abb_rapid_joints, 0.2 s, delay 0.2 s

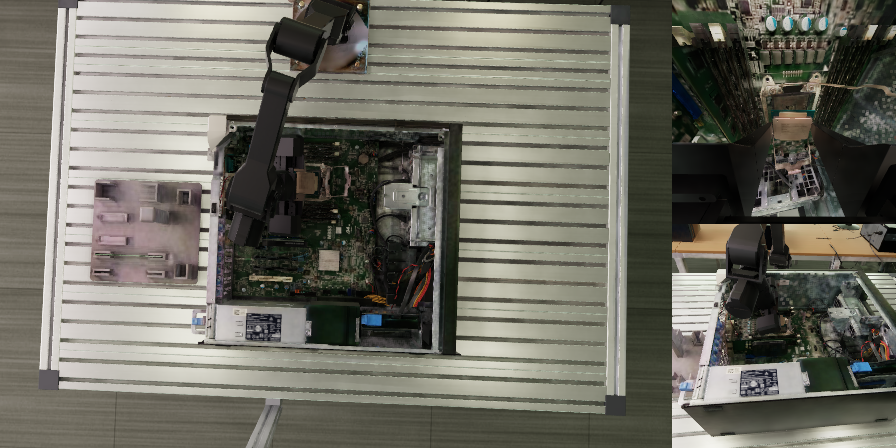R joints -23 118 89 -76 -17 72, 322 -78 66, -11 37 -92, -98 10 16, 42. Camera 467 -20 1399, -5 0 -100, 6 100 0
MoveAbsJ [-22.8,118.0,89.4,-76.3,-17.3,72.5], vmax, fine, tool0;
g_MoveTo 42.0;

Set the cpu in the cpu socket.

MoveAbsJ [-23.2,117.3,86.9,-74.2,-17.4,72.1], vmax, fine, tool0;
g_MoveTo 35.7;
